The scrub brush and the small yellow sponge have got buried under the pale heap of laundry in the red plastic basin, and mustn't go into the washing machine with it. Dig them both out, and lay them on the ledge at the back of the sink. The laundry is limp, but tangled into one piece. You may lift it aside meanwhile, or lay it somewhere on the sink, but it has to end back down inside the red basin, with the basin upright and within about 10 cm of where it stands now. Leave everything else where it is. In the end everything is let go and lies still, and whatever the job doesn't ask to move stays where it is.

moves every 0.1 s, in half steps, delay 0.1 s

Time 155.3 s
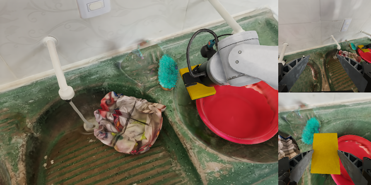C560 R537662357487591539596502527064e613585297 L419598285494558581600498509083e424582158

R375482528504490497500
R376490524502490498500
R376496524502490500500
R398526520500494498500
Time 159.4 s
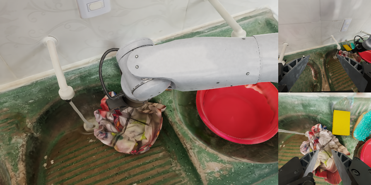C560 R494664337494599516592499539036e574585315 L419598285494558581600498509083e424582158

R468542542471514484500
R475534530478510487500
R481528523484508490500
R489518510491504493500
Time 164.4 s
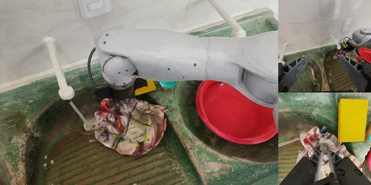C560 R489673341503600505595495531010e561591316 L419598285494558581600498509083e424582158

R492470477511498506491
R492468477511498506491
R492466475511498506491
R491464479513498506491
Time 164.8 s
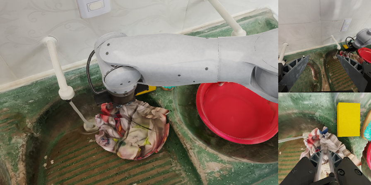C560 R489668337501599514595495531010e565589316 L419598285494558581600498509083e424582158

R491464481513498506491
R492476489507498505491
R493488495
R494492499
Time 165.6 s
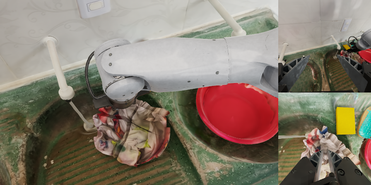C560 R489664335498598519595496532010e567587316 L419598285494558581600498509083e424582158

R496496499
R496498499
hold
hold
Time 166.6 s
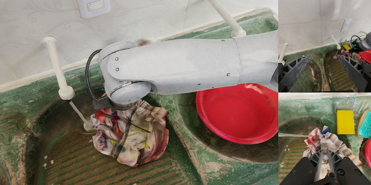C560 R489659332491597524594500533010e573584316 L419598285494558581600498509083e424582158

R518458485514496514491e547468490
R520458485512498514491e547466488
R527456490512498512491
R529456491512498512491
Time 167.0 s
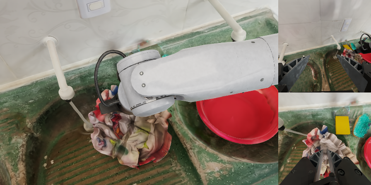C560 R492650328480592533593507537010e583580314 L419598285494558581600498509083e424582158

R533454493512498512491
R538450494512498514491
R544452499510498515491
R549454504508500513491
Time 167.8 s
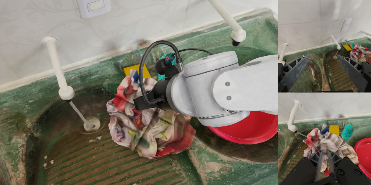C560 R510634327466584542590515541010e610578299 L419598285494558581600498509083e424582158

R594492529502510500491
R594498529502510498491
R594500531502510498491
R594500529500510498491
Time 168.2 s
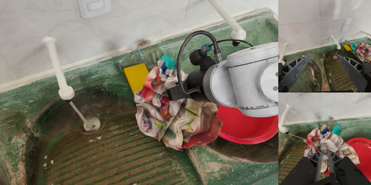C560 R528633333469584545592513538010e624582285 L419598285494558581600498509083e424582158

R594500529500510498491
R594500531502510500491
R594500531502510500491
R596500531502510498491
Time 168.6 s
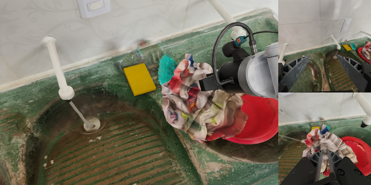C560 R546633338472584546593512534010e632587270 L419598285494558581600498509083e424582158

R596498531502510498491
R594498529502510498491
R594502529502510498491
R592506530500510498491
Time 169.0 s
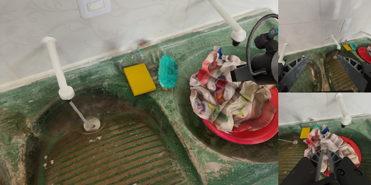C560 R564633344477584549595509530010e635591259 L419598285494558581600498509083e424582158

R585520525500508498491
R576532522497508496491e505494471
R559546517495506497491e503484483
R549558512495504495491
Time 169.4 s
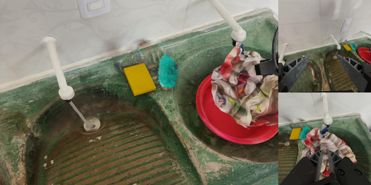C560 R578638350480585550596507527010e636592254 L419598285494558581600498509083e424582158

R533560507493504495491
R525558504493502495491
R511534502
R504514499
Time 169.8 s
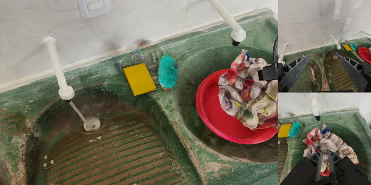C560 R584648351484587547597505525010e636591254 L419598285494558581600498509083e424582158

hold
hold
hold
hold
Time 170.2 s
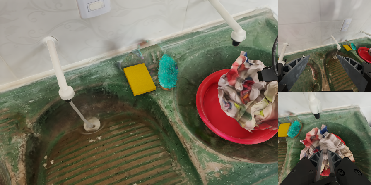C560 R584648351483587547597505525010e636591254 L419598285494558581600498509083e424582158

hold
hold
hold
hold
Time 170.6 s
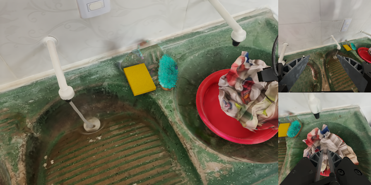C560 R584648351484587547597505525010e636591254 L419598285494558581600498509083e424582158

hold
hold
hold
hold
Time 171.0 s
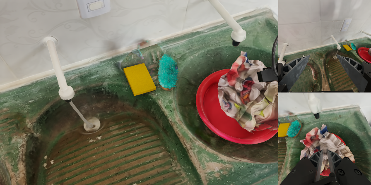C560 R584648351484587547597505525010e636591254 L419598285494558581600498509083e424582158

hold
hold
hold
hold
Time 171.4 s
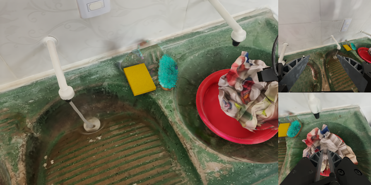C560 R584648351484587547597505525010e636591254 L419598285494558581600498509083e424582158

hold
hold
hold
hold
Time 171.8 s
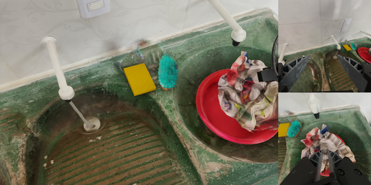C560 R584648351484587547597505525010e636591254 L419598285494558581600498509083e424582158

hold
hold
hold
hold
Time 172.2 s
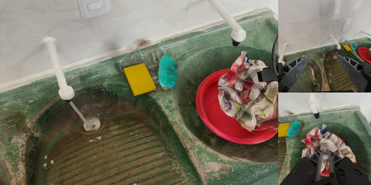C560 R584648351484587547597505525010e636591254 L419598285494558581600498509083e424582158

hold
hold
hold
hold
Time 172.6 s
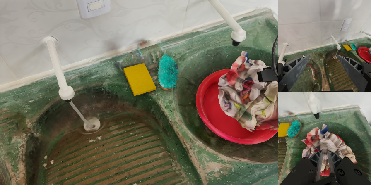C560 R584648351484587547597505525010e636591254 L419598285494558581600498509083e424582158

hold
hold
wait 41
R498522502
R499544506
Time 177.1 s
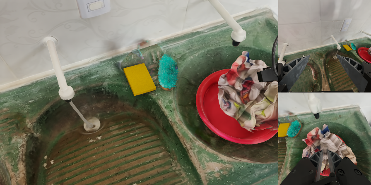C560 R584649352484586548597504525009e636591255 L419598285494558581600498509083e424582158

R497558507
R496560513496500499491
R493560517494500499491
R489558522493500497491
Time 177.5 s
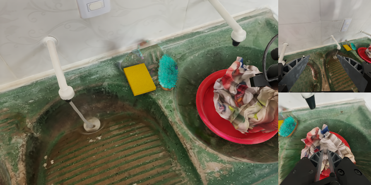C560 R583661354484587546597505524009e635590260 L419598285494558581600498509083e424582158

R491554518495500497491
R492552513495498497491
R495550509493500495491
R495546507493500495491
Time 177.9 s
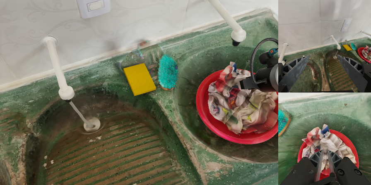C560 R582671358486589543597503524009e633589267 L419598285494558581600498509083e424582158

R496526503
R498510498
hold
hold
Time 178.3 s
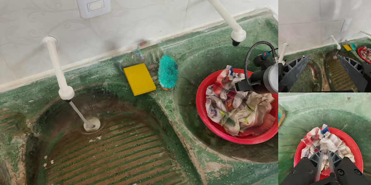C560 R581674358487590542597503524009e632588271 L419598285494558581600498509083e424582158

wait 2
R500506500
R500508500498500498491
R500510500
R500510500496500499491
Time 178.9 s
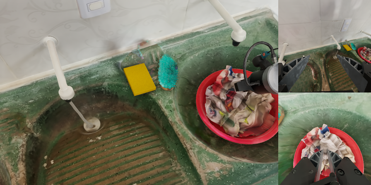C560 R581675359488590541597502524009e631588272 L419598285494558581600498509083e424582158

R502512500
R502512500496500499491
R502514498
R501514496496500499491
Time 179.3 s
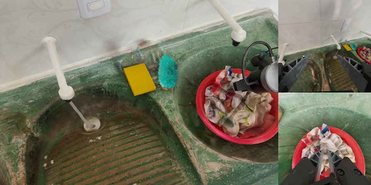C560 R581677360488591540597502524009e630588274 L419598285494558581600498509083e424582158

R501516494
R501516494494500499491
R501516494493500497491
R501516494493498497491
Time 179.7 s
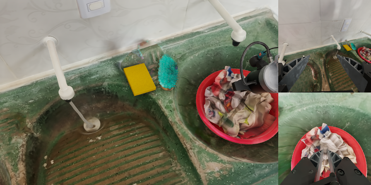C560 R581678360489592538597502524009e629588276 L419598285494558581600498509083e424582158

R501516494494498499491
R503518493
R503518493494500499491
R503516493493500497491
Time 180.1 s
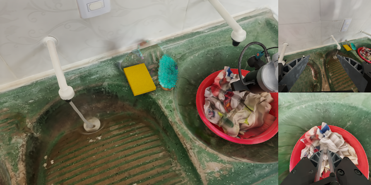C560 R581680360489592536597502524009e629588278 L419598285494558581600498509083e424582158

R501516492495500497491
R501516492496500499491
R503518491494500499491
R505518491494500499491
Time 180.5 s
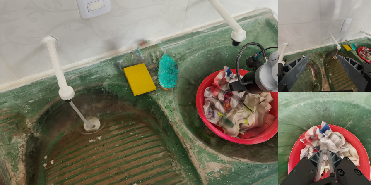C560 R580682361489593535597502524010e628588280 L419598285494558581600498509083e424582158

R504518489493500497491
R504520487493500497491
R504522487491500497491
R500500500500500500491
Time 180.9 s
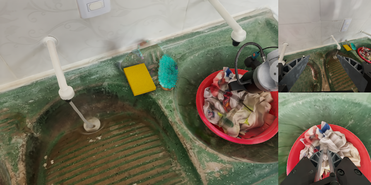C560 R580683361490594534597502523009e627588281 L419598285494558581600498509083e424582158

R500500500
hold
R503504495
R505504495
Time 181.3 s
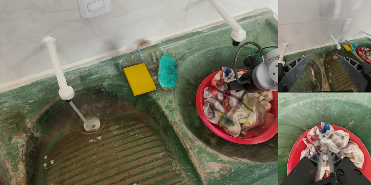C560 R580683362490593535597502524009e627588281 L419598285494558581600498509083e424582158

R503504495
R503504495
R505504495
R505504495
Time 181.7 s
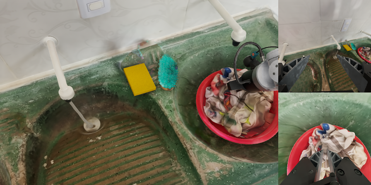C560 R580683362490593535597502524009e627588281 L419598285494558581600498509083e424582158

R503504495
R504504497
hold
hold
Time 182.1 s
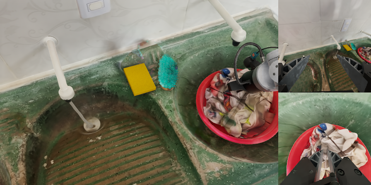C560 R580683362490593535597502524010e627588281 L419598285494558581600498509083e424582158

hold
hold
hold
hold
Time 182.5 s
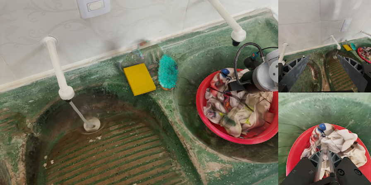C560 R580683361490593535597502524010e627588281 L419598285494558581600498509083e424582158

hold
hold
hold
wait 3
R499488492498500500491
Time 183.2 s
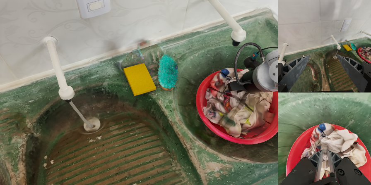C560 R580683361490593534597502524010e627588281 L419598285494558581600498509083e424582158

R498476486
R497472482
R495472481500500500491
R494480477498500500491
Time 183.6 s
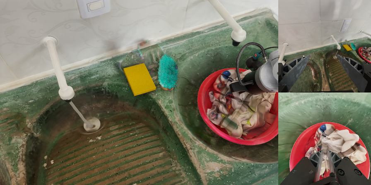C560 R580679357491594533597501524010e628588278 L419598285494558581600498509083e424582158

R494486473496500501491
R495490485
R497494496
R498496502
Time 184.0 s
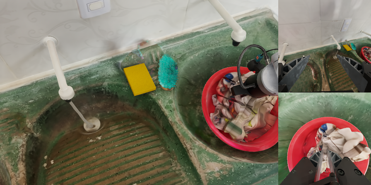C560 R580678354491595531597502524010e630588275 L419598285494558581600498509083e424582158

R496496503
R496496503
R496496503
R496496503
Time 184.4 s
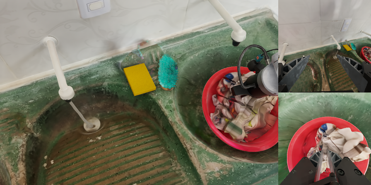C560 R580678354491595531597502524010e630588275 L419598285494558581600498509083e424582158

R498496502
hold
hold
hold
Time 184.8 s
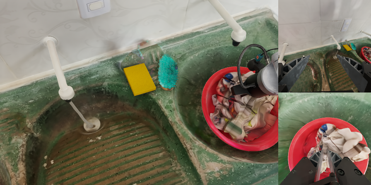C560 R580678354491595531597502524010e630588275 L419598285494558581600498509083e424582158

hold
R500504500
R500508500
R500512500498500498491
R500514498
R500514498
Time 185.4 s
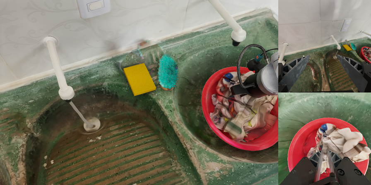C560 R580679354491595531597502524010e629588276 L419598285494558581600498509083e424582158

R499516496496500499491
R501516496
R501516494
R503518493496500499491
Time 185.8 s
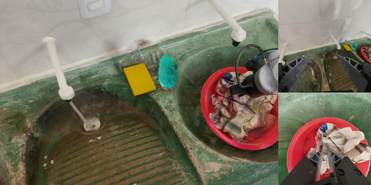C560 R579680355491595530597502523010e629588278 L419598285494558581600498509083e424582158

R501518494
R501520492494500499491
R502520489494500499491
R504520489493500497491
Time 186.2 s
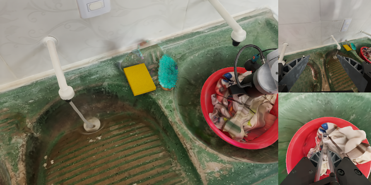C560 R579681356491595529597502523010e628588279 L419598285494558581600498509083e424582158

R504522487493500497491
R500500500500500500491
R500500500
hold
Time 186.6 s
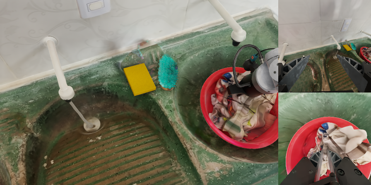C560 R579682356491595529597502523010e627588280 L419598285494558581600498509083e424582158

R502504498
R502504498
R502504498
R502504498
R502504498
R502504498
R501500506
